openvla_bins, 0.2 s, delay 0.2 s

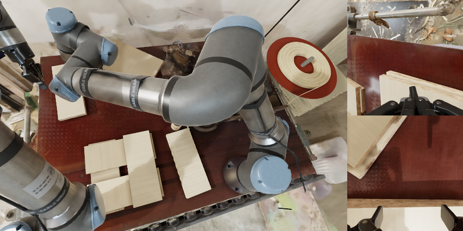R -401 -151 728, -29 38 88, 31 91 -29, 88. L -543 -121 685, 14 79 60, -32 -54 78, 0. Camera 747, 11 -34 -93

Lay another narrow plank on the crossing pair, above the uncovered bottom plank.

127 127 128 128 128 128 255 127 127 129 128 128 128 0
